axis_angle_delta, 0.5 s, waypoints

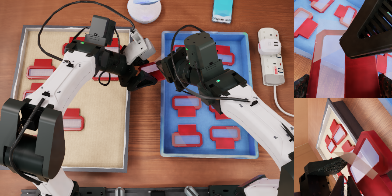R 358 -12 169, 48 60 -64, -56 -35 -75, 5. L 348 21 138, 2 -78 -62, -91 -27 31, 70. Camera 35 22 888, 30 0 -95, -1 -100 -1

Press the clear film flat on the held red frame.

right position: 0.3 0.0 0.1; rotation: -0.45 -0.60 -0.66 1.1; gripper: 0.4
left position: 0.0 0.0 0.0; gripper: 5.5
